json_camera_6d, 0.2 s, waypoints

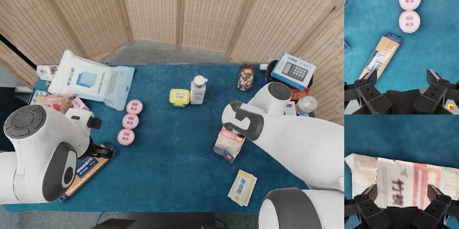R 312 48 877, -1 36 93, -37 86 -34, 85. L -255 129 645, 0 36 93, 98 18 -7, 85. Camera 879, 0 -36 -93
{"right": {"position": [0.312, 0.048, 0.877], "rotation": [0.928, 0.351, -0.126, -0.373, 0.863, -0.341], "gripper": 0.085}, "left": {"position": [-0.255, 0.129, 0.645], "rotation": [0.195, -0.915, 0.353, 0.981, 0.182, -0.072], "gripper": 0.085}}

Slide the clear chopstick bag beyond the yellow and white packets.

{"right": {"position": [0.312, 0.042, 0.805], "rotation": [0.935, 0.331, -0.127, -0.354, 0.866, -0.353], "gripper": 0.085}, "left": {"position": [-0.255, 0.129, 0.644], "rotation": [0.192, -0.917, 0.351, 0.981, 0.178, -0.073], "gripper": 0.085}}
